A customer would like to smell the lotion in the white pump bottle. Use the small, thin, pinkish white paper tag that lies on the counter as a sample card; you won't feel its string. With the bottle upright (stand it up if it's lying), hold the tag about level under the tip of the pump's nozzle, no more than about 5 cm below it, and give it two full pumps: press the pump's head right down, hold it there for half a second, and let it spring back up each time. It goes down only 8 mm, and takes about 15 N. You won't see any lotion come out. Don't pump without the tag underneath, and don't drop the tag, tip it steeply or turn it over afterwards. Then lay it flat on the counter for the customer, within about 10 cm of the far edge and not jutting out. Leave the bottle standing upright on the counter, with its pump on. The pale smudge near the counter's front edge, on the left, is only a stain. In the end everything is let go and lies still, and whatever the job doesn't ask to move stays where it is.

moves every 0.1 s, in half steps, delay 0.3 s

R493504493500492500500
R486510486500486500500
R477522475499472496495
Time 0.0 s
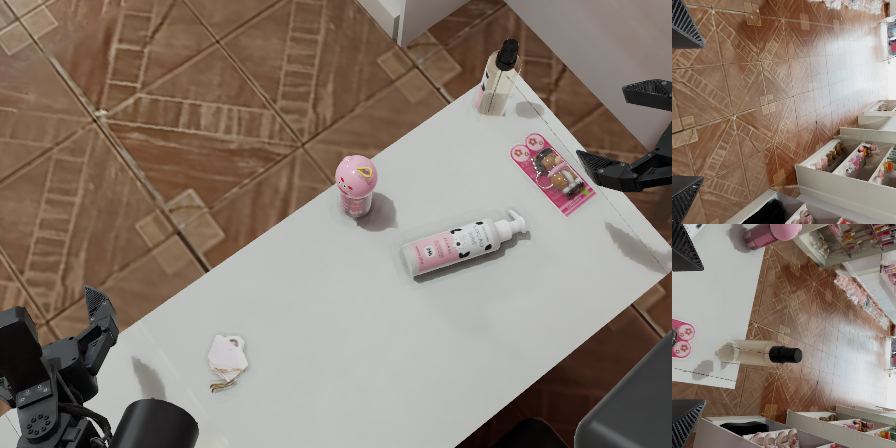C570 R580763377435557549560500580103e647752275 L415763319468558575592500539104e501752234

R463530464500460494495e563474530
R457538458498452493491e567468543
R458544451497450492493
R453542451498448493491
R451542450500446494494
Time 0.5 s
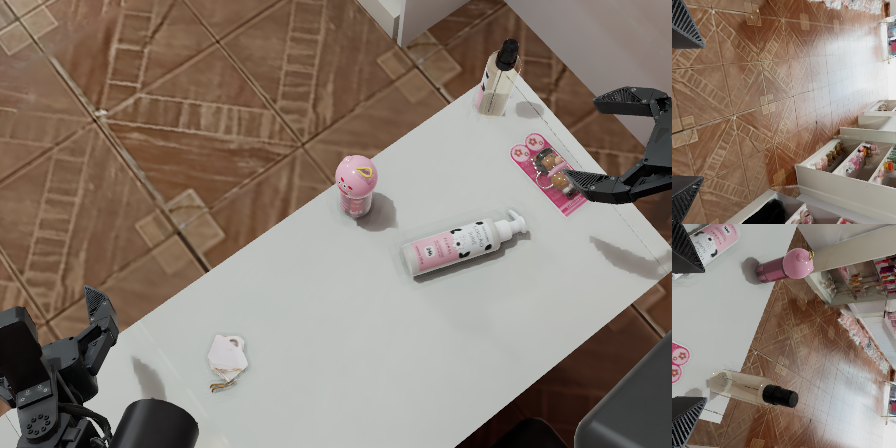C570 R572766371425558532539499592100e654749279 L415763319468558575592500539104e501752234

R451540453500448494492
R451540453497448494494
R448544455499452496493
R446548461500456494495
R457544472499474496500
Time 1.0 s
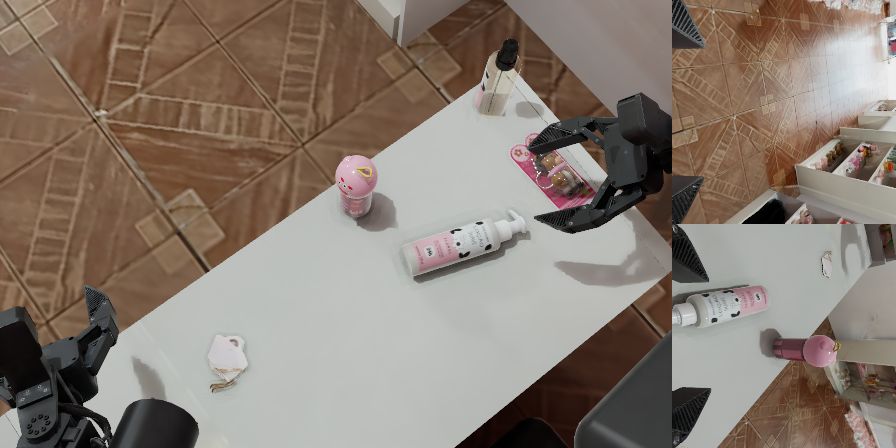C570 R560776358422562495492499600088e662744294 L415763319468558575592500539104e501752234

R469536489500492500500
R486520495
R496508496
hold
hold
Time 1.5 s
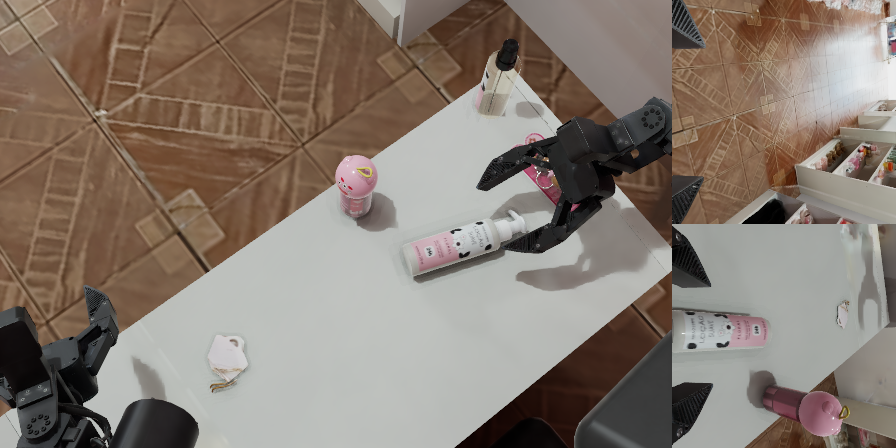C570 R550786351427564476468500595083e658744306 L415763319468558575592500539104e501752234

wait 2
R493510496
R486520492
R474534483500500500495
R464544482500500500495
R464542479
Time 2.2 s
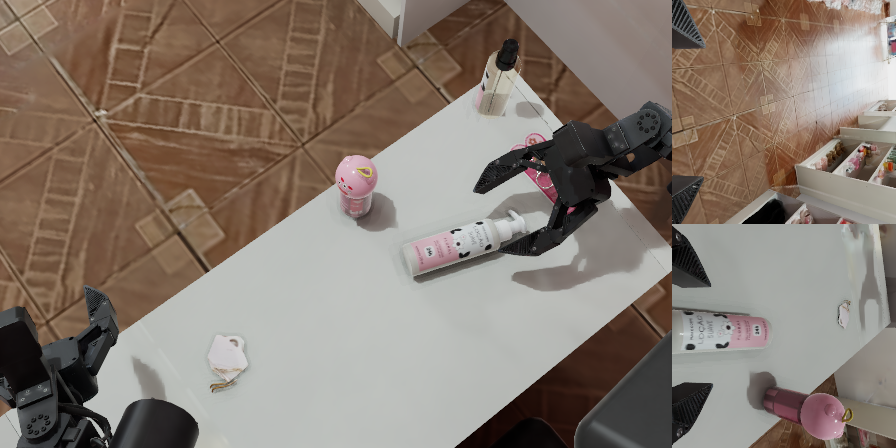C570 R549788351427564476468500595083e657744306 L415763319468558575592500539104e501752234

R469536486
R476528490
R480522492
R489512495500500500485
R496504499500500500485
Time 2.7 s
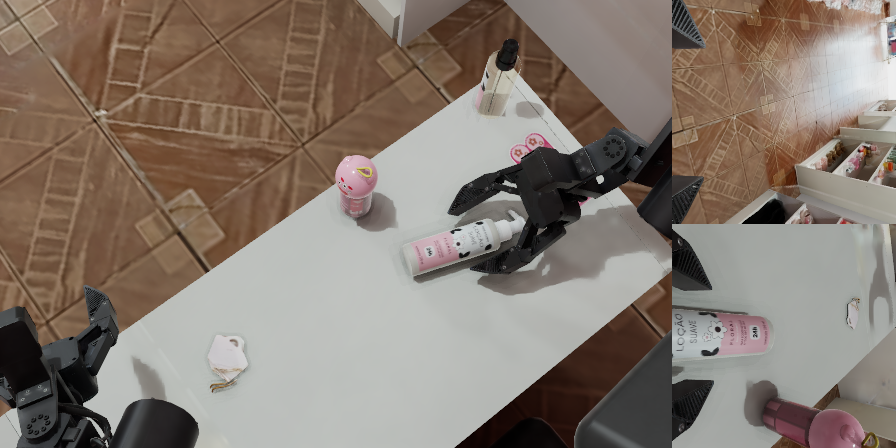C570 R541798347427564476469499595079e652747305 L415763319468558575592500539104e501752234

R500500500500500500472
R500500500500500500479
R500500500500498500470
R500500500500498500478
R500500500499500499486
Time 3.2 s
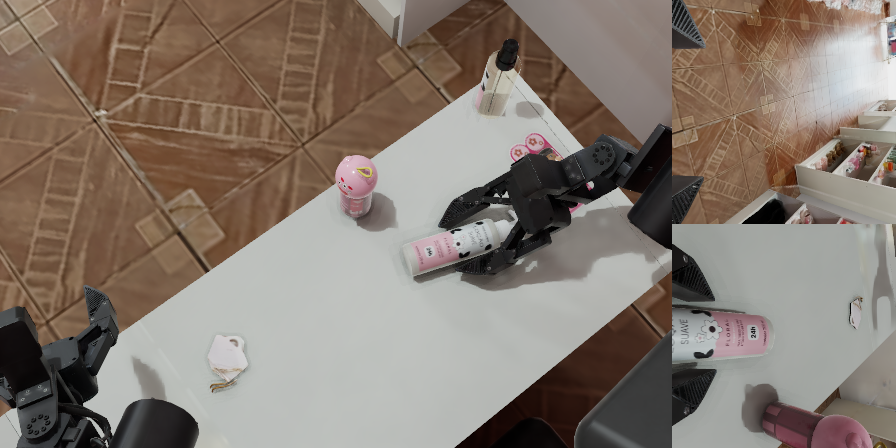C570 R539800346427564476469499595056e651748305 L415763319468558575592500539104e501752234

R500500500499500499487
R500500500500500500487
hold
hold
R500480500
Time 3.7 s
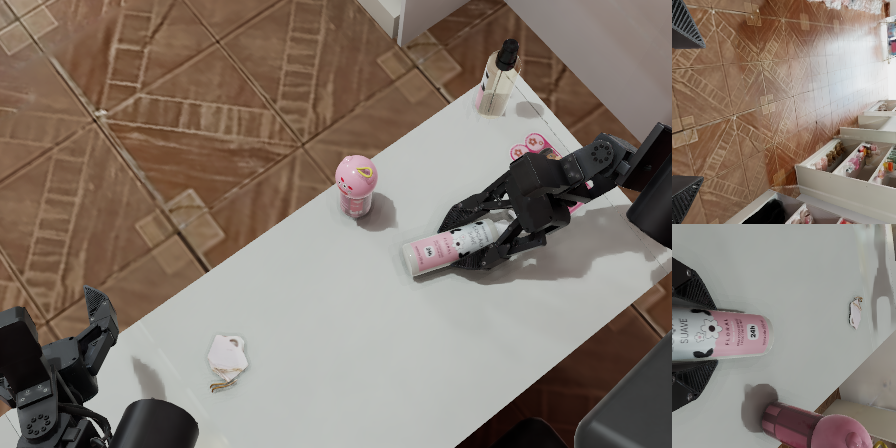C570 R539800347427564476468500595044e650748305 L415763319468558575592500539104e501752234

R500462500501498499490
R499450501508482489490
R499452501515468479490
R493458504522460474490
R492468503524456473490
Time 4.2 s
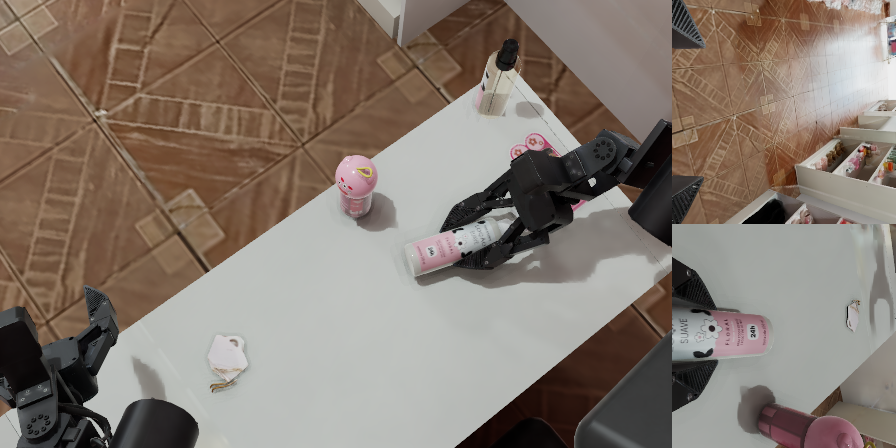C570 R540797346430567474466501594044e650747308 L415763319468558575592500539104e501752234

R492472503525456474490
R493476507525458474490
R494478506528456474490
R493478507531456477490
R493480504531456480490
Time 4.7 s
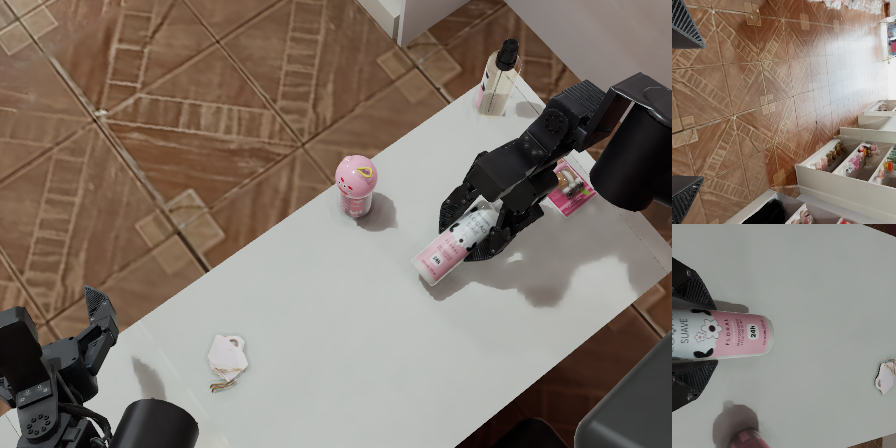C570 R541790345461586468434498575044e643739329 L415763319468558575592500539104e501752234

R494484506532456481490e463450556
R493484504534456485490e468448553
R496482510537456488490
R493484504537456491490
R492488500535456492490
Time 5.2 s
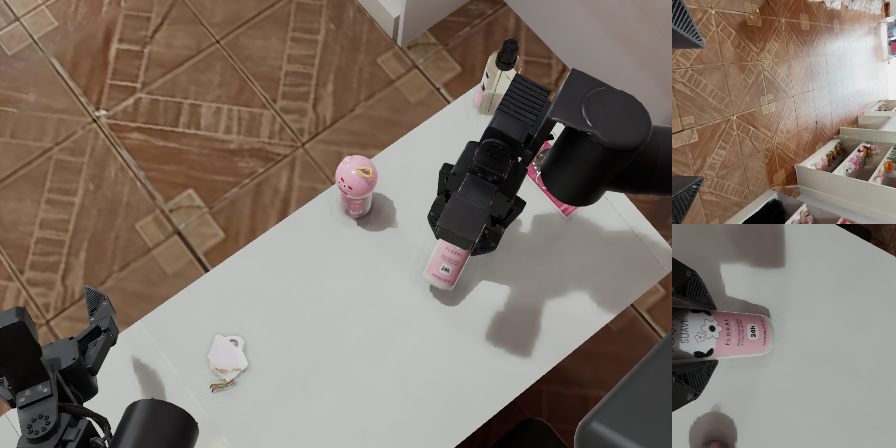C570 R541787346490598483410499544044e632731342 L415763319468558575592500539104e501752234

R491490497535456495490e483462529
R492490500538456498490e489458528
R496490507541456501490
R494492503537456502490
R496496499534456505490
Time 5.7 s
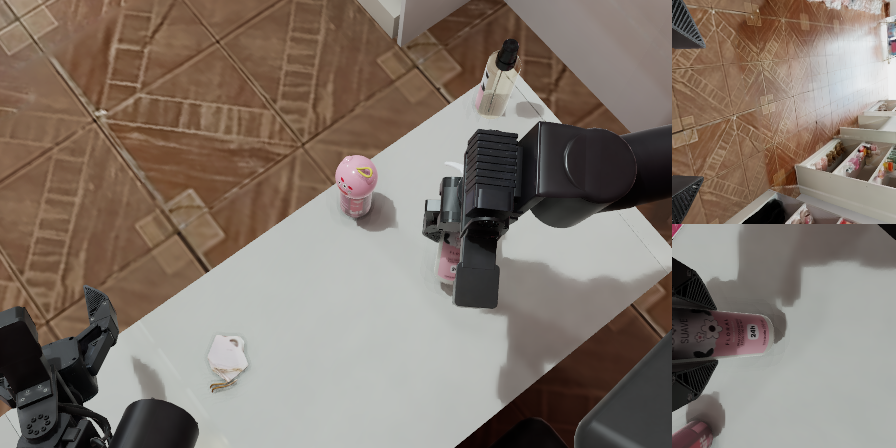C570 R541785347498599515400498505044e627723349 L415763319468558575592500539104e501752234

R494496500535458509490
R496500499534458511490
R496504496531456511490e534482502
R500516497526466508490e528488500
R501522499520476505490
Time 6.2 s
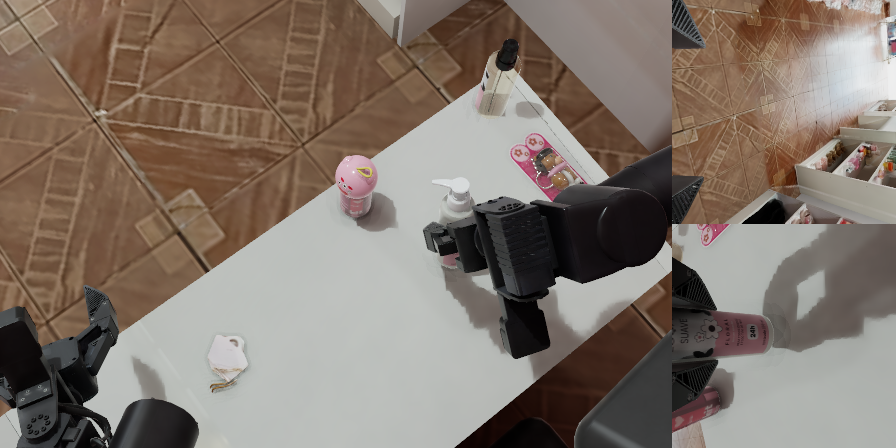C570 R539783349481587545406498465044e631719351 L415763319468558575592500539104e501752234

R501524496509488503490
R504526496
R500514500
R500508497
R501508496
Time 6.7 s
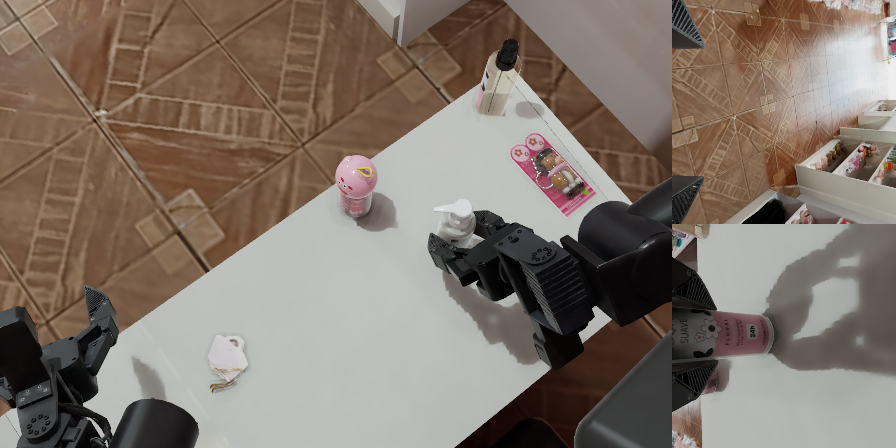C570 R538788349465577553417500445044e637717350 L415763319468558575592500539104e501752234

R503508497
R503508497
R503508497
R501508496
R503508497
R503508497499500499514
R503508497499500499510
R501506496499500499526
R497500497500500500520
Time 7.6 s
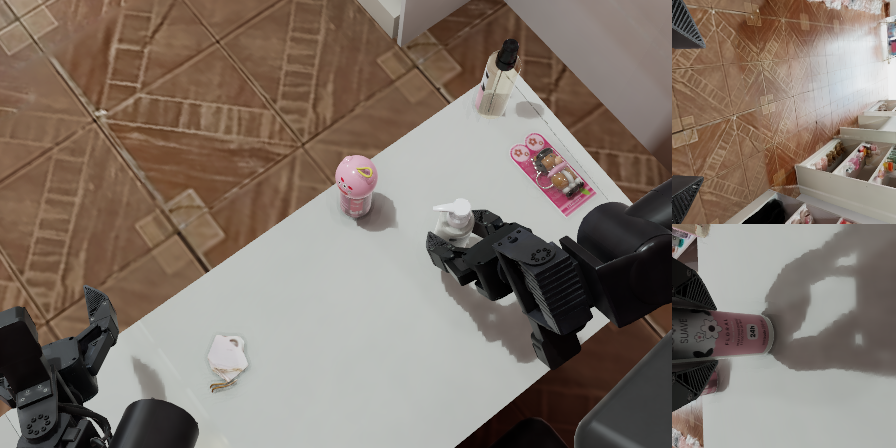C570 R538788350464576554417500445045e637718350 L415763319468558575592500539104e501752234

R504484490500500500520
R512470481500500500511
R519442466500500503508
R525420457500500503505
R518430464
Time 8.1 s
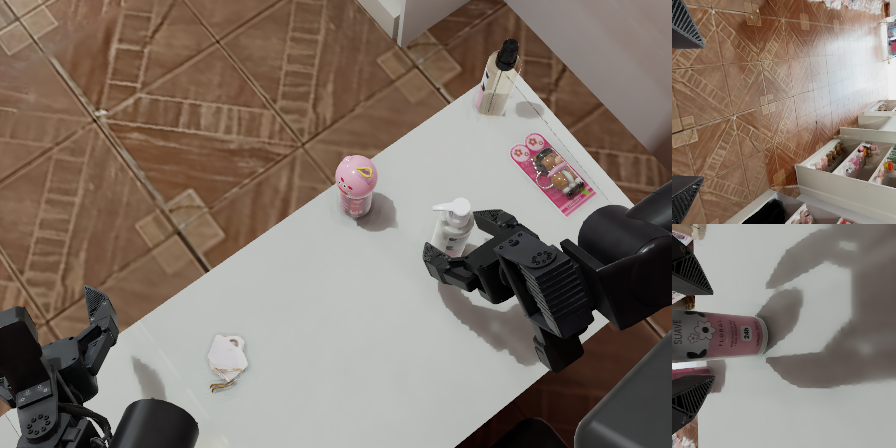C570 R539788348465577553417501445073e637718350 L415763319468558575592500539104e501752234

R511448477
R506472491
R500488497
R499494501
R499494501
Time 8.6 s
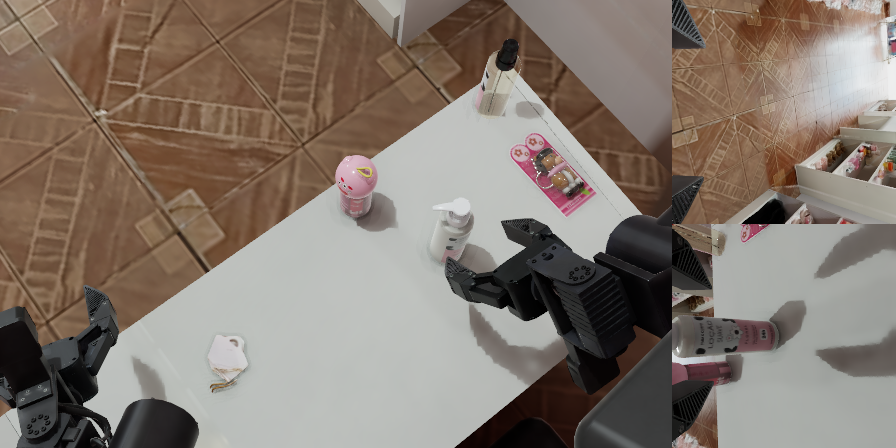C570 R544774340465577553417500445079e640715351 L415763319468558575592500539104e501752234

R499494501
R499494501
hold
hold
hold
hold
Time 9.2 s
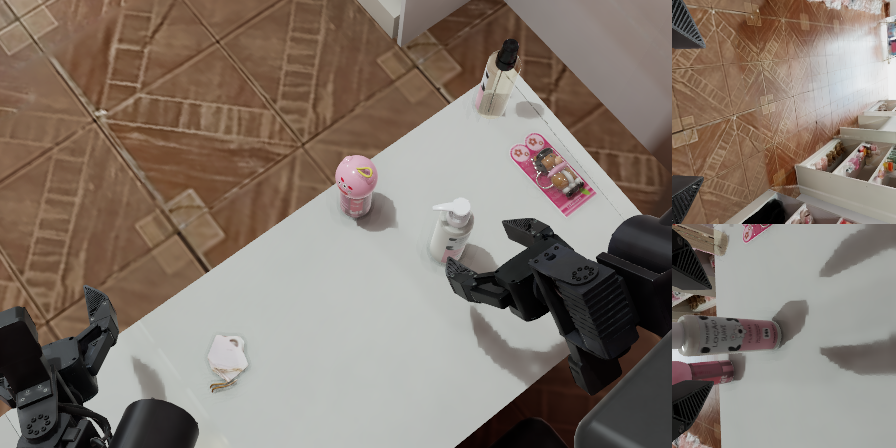C570 R544773340465577553417500445079e640715351 L415763319468558575592500539104e501752233

L514506497499508501500
L527514495497516500500
L554530488494530500492
L575540483492542500492e483504414
L586554475487548502488e479500404
L589556469486552503491
L594558472487554502489
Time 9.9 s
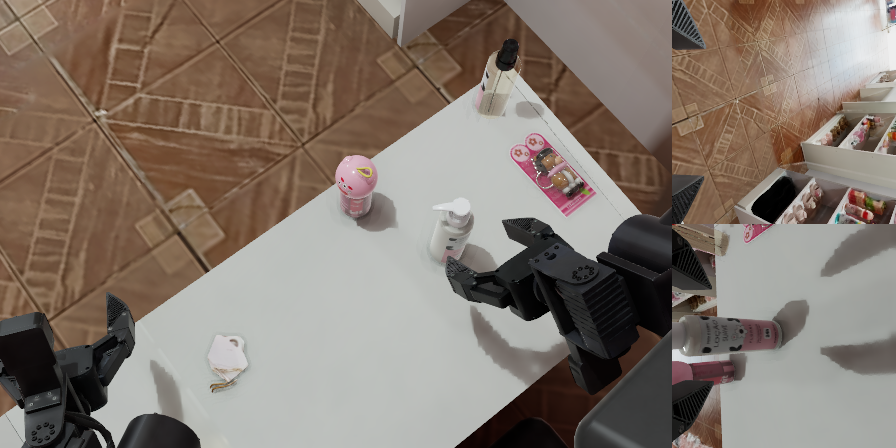C570 R544773340464577553417500445079e640715351 L424766319481559579597500523101e500753227

L593560473487554502492
L593560473487554502489
L593558473487554502492
L587566482489548500490
L582572490490542502493
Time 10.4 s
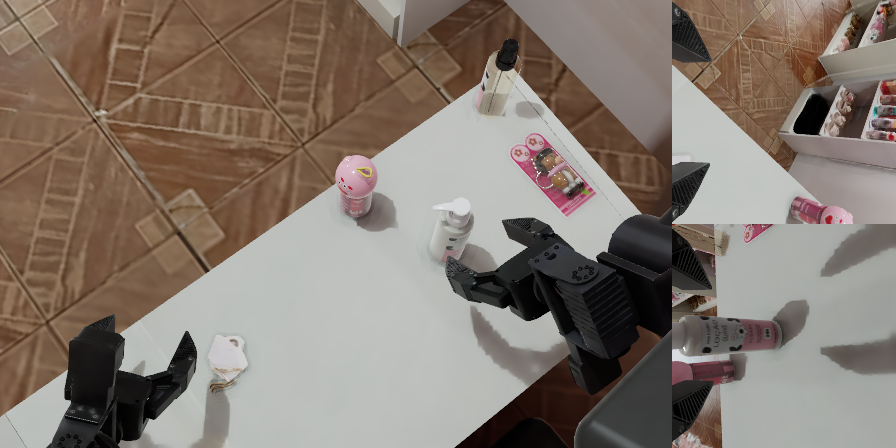C570 R544773340464577553417500445079e640715351 L448778314518566573596503474086e496751210

L554562502494522500500
L524548510497506497500
L509526508
L501508504
hold
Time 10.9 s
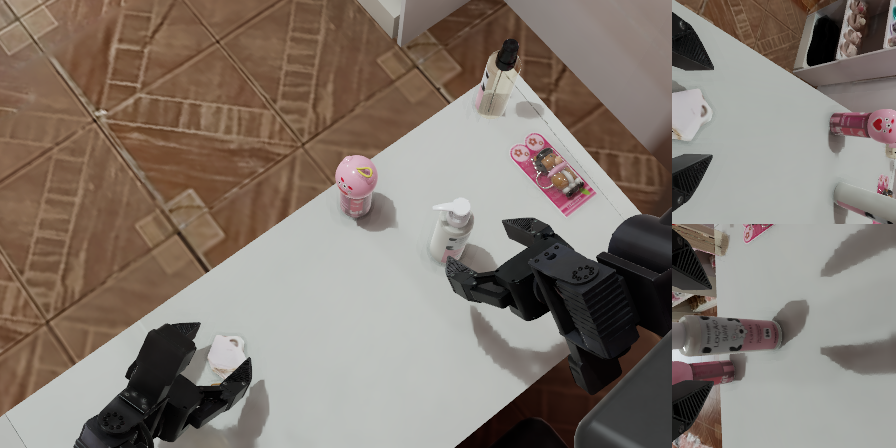C570 R544773340464577553417500445079e640715351 L467793312540571559583501444075e494750206

hold
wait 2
L501512499
L501524499
L504540496500498500500
L504548493
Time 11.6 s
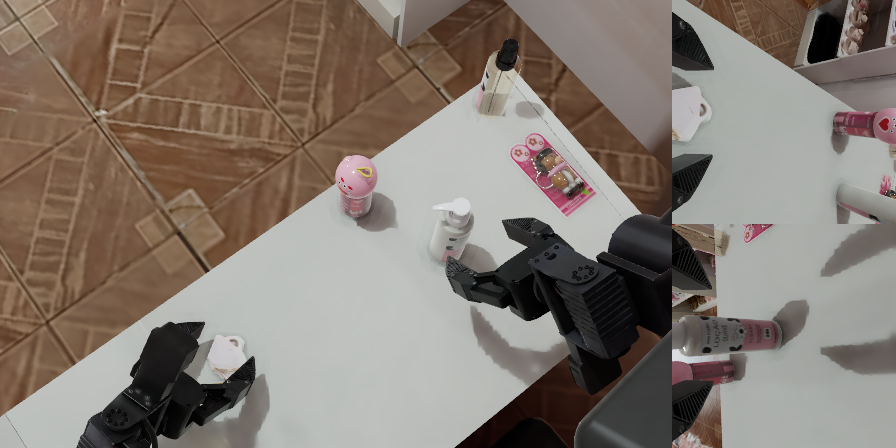C570 R544773340464577553417500445079e640715351 L467795313540570559582500443075e494750207

L506538491
L504526496
L503512500
L503512497
L503512494
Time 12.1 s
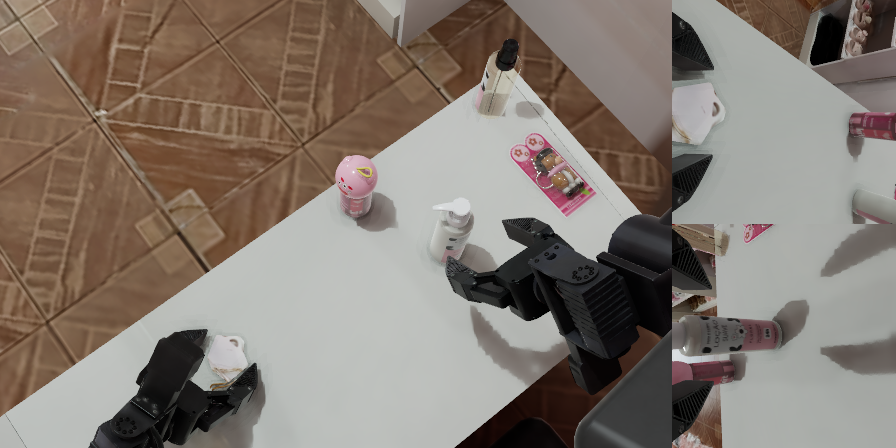C570 R544773340464577553417500445079e640715351 L467803312539570559583501444075e495751207

L503512494
L503512494
L503512494
L503512494
L503512494
L503506494497498500489
L503502494497498500489
L503500494497498500479
L501500496499500499483
L501502496499500499475
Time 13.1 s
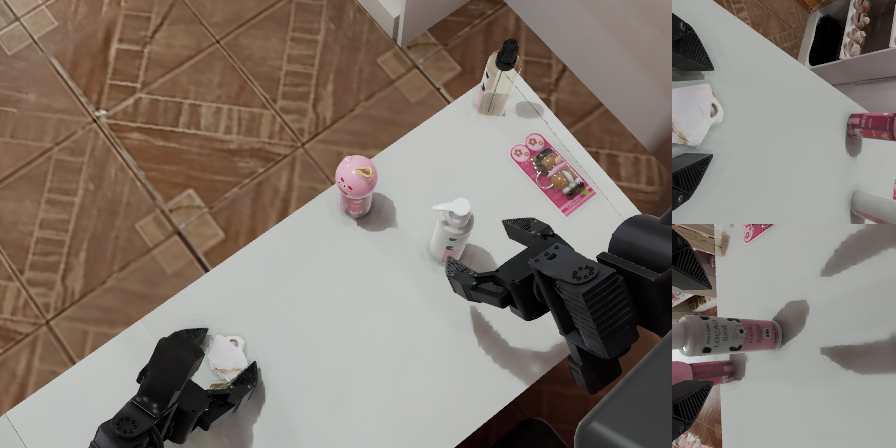C570 R544773340464577553417500445079e640715351 L467803312539570560583501444072e496751207

L499506496497500500482
L499506496497498500484
L499506496497498500484
L500506494500500500484
L501506496
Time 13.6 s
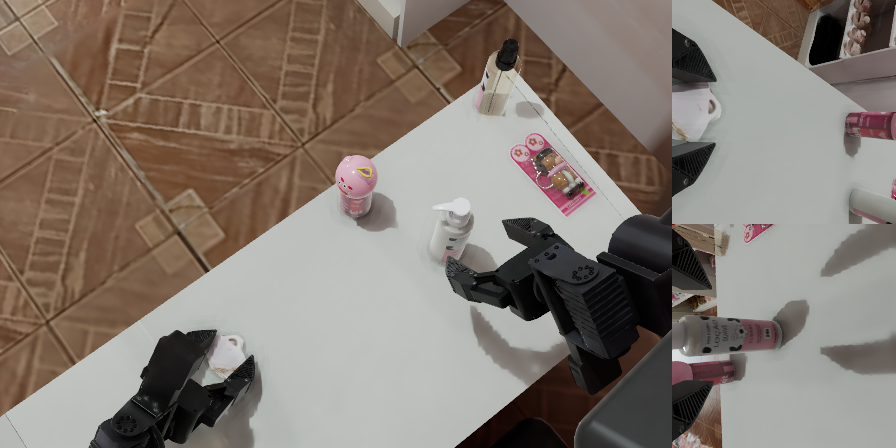C570 R544773340464577553417500445079e640715351 L467802312540570559583501444055e496751207

L501506496
L501506496
L501506496
L501506496
R500482503494502500500 L501488496
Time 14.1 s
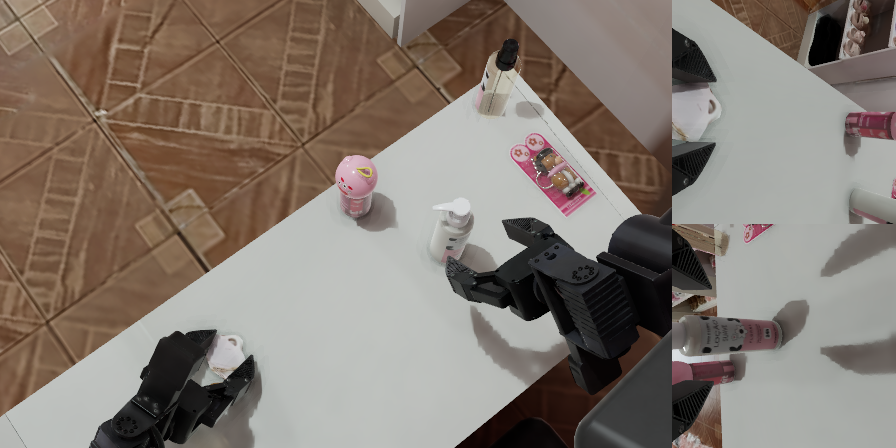C570 R544773340464577553417500445079e640714351 L467802312539570560583501444055e496751207

R499464504489506500500 L501468496
R495440514476514502500 L521432512500504500490
R496428516465520502500 L541410529501506501490
R491430530462524505496 L576412551503512503490
R491448530458524503500 L600424564503516503490
R495462534456528502495 L613430571503520500490
R495466534456528502500 L613430571504520499490
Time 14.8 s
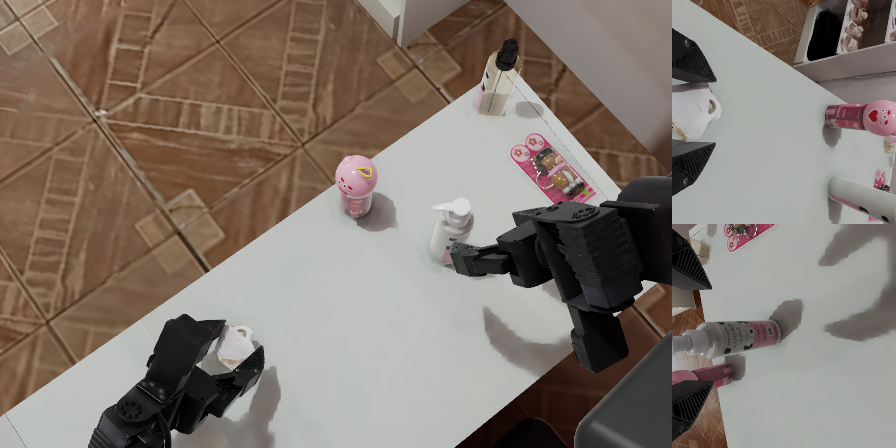C570 R545763339471589536411489456079e641707353 L473790314541571557582499443055e495751208

R496472533456528502495 L610428571504518501490
R496476533455528501500 L611428569504518501490
R498480528455526501500 L607430568506518500490e481482574
R498482528455528501500 L600434564504518501490e477474575
R499484527453528499500 L569450544503514503490
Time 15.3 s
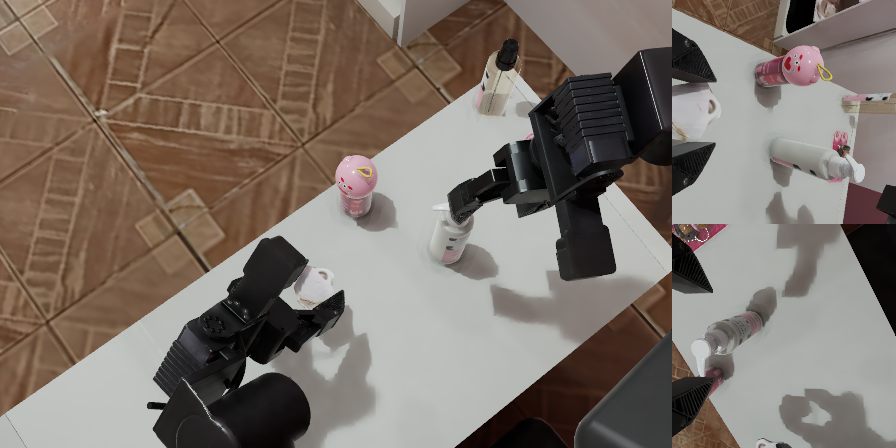C570 R545755344476597501404476485074e646699354 L500775330549571550573499432055e495751222

R499486527453526499500 L549460533504510501490
R498486525452526501494 L521482515
R497488523450526499494 L509490506e483488506
R499490521452526498493 L501496501e479488499
R499490521452526498500 L497494500
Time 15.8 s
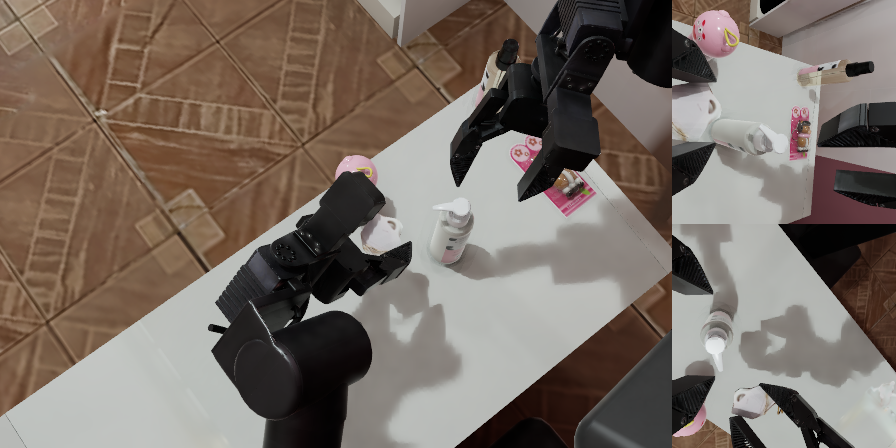C570 R545750349472589465404477519072e647699354 L519764341554571546565500424055e493748236

R499490521453526499500 L501494501
R499490521456524499500 L503494500
R499496516469516498500 L503496500
R499500510482512499500
R497500503490506502500
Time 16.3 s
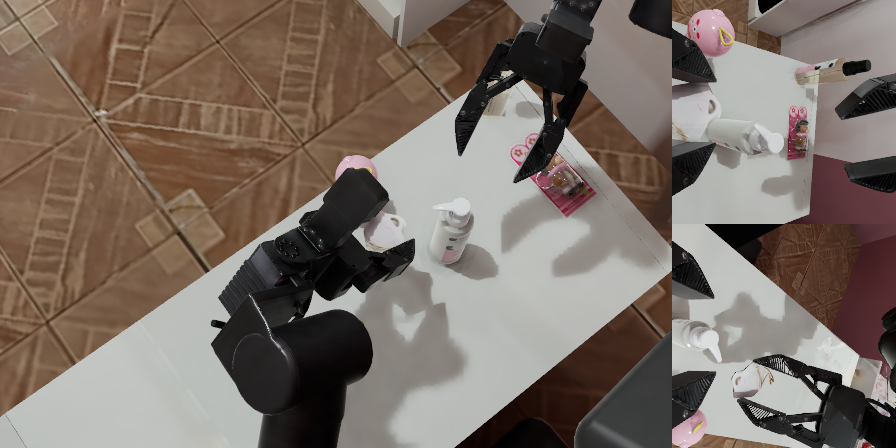C570 R544745353461567437412493547065e645702353 L519764342554571546565500424055e491746236

R501504504 Le490494499
Le490494499
hold
hold
hold
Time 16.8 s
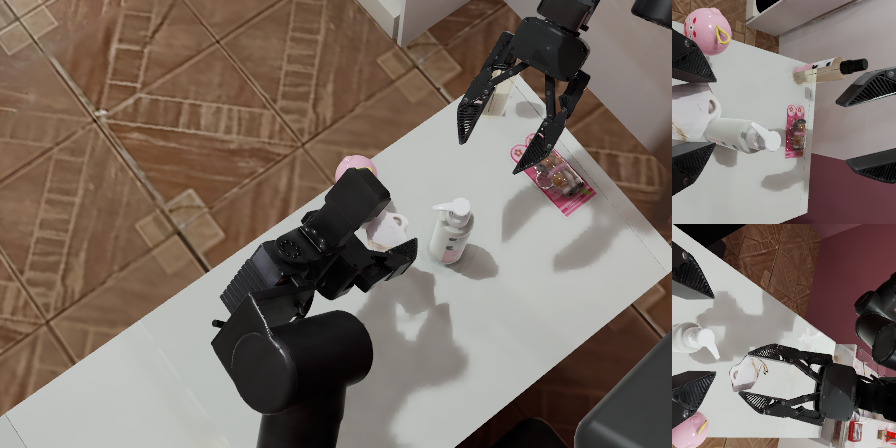C570 R544744355456559432415499553065e645704353 L520763342554570546565500424055e490746236

hold
hold
hold
hold
R496504496500500500487 L513506507
R493508490500500500487 L527512512
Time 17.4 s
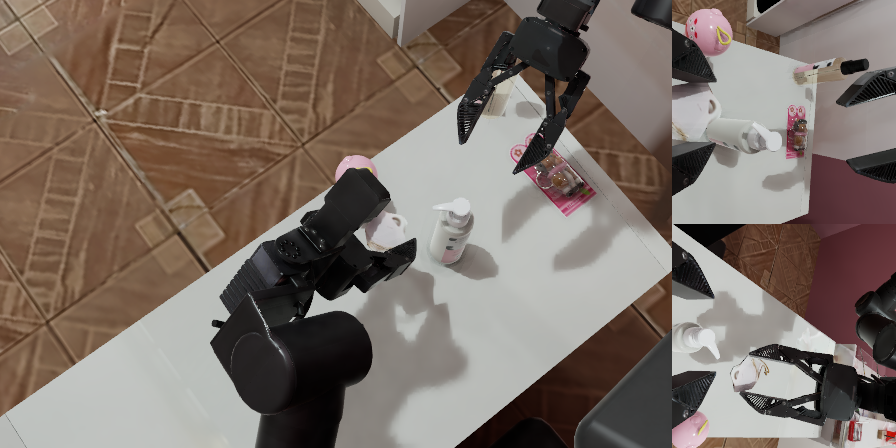C570 R544745355456559432416499553065e645704353 L520764342554570546565500424055e490746236

R486518480500500500464 L544516518
R481528471500500497470 L551520519
R481536465500498497461 L544518515
R481536465499498499474 L533516509
R487532470499498499483 L516510504
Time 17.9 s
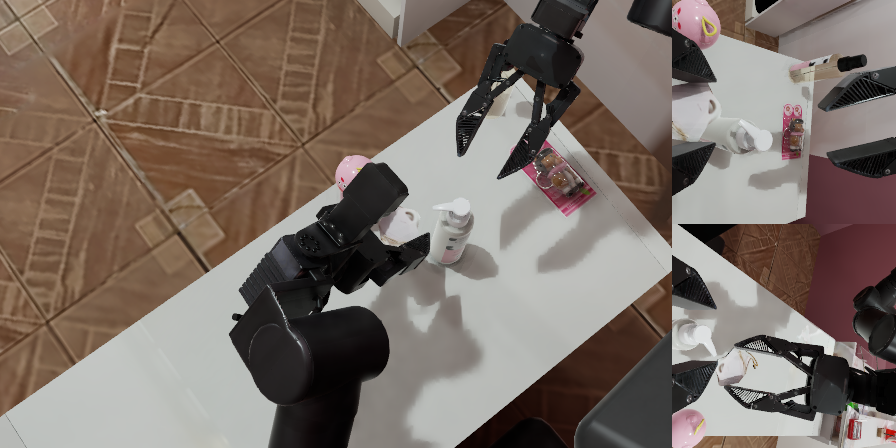C570 R542747353456559432416499554040e644705353 L525766345553571547565501424055e492746238

R491528477500498500495 L507506501e490494502
R493524485500500500494 Le483492500
R494520486 L494500500
R498512490
R500506494
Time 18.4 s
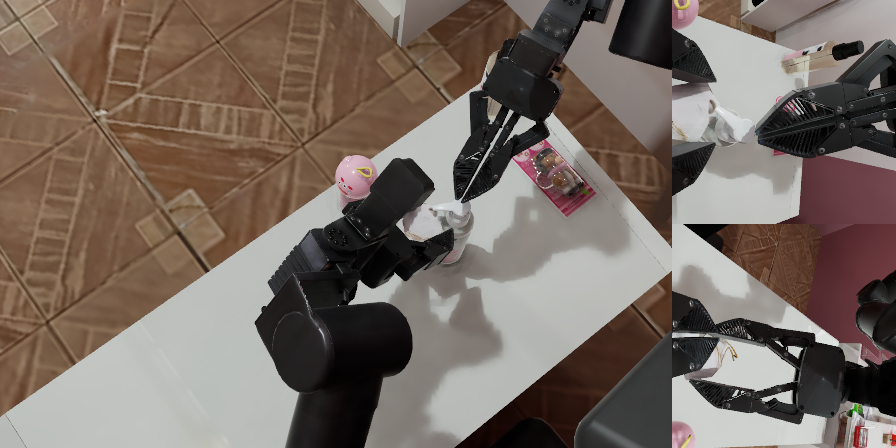C570 R538754347456559432416499554001e643708353 L531768346554570546565500424055e494747240

R500502497
hold
hold
hold
hold
hold
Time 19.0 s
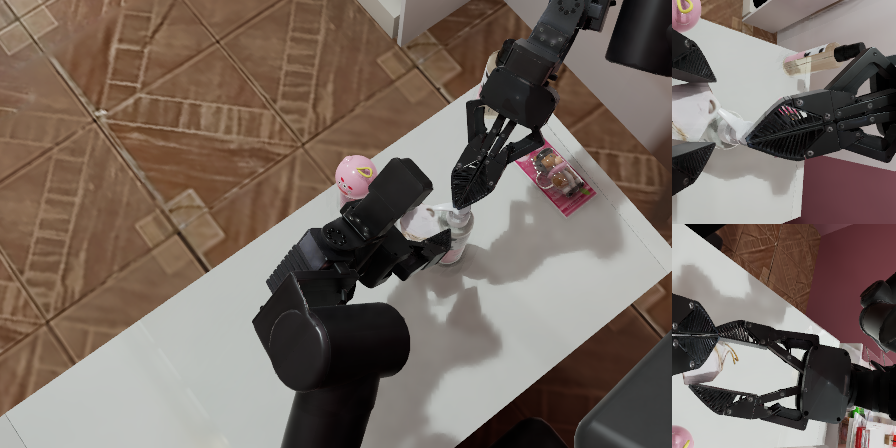C570 R538756346456558432416500554000e643709352 L531768346554570546565500424055e493746240

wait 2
R500512500
R500522500
R508534500
R513540501
R517550503
R518554501500502494500
R518544501501502493500
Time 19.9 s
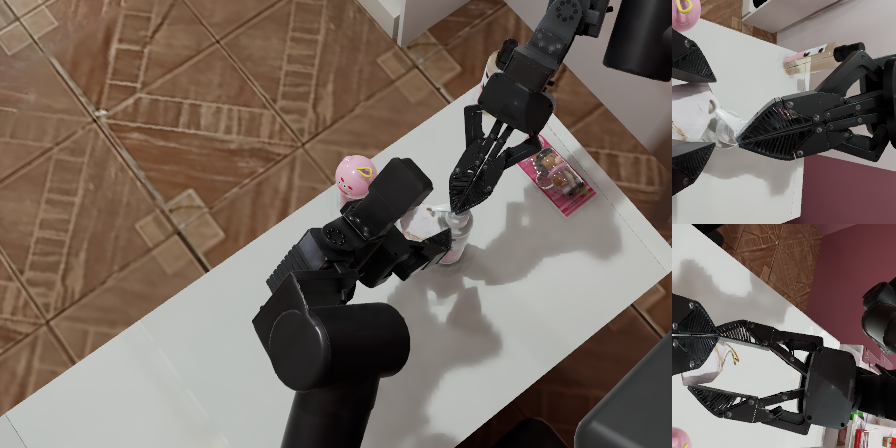C570 R537758345456558431415497553000e642710352 L531768346554570546565500424055e493746240

R518542501500502489500
R520542503500502489500
R520542503500502489500
R520542503500502489500
R520542503500502489500
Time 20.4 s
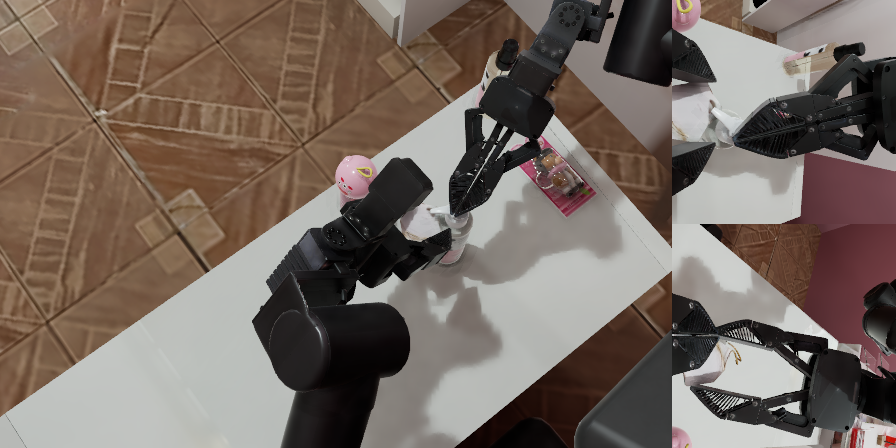C570 R537760345454556431415495553000e642711351 L531768346554570546565500424055e493746240

R520542503500502489500
R520542503501502490500
R520542503501502490500
R520542503501502487500
R520542503501502487500
R520542503500502489500
R521542501501502490500
R521542501501502490500
R521542501501502487500
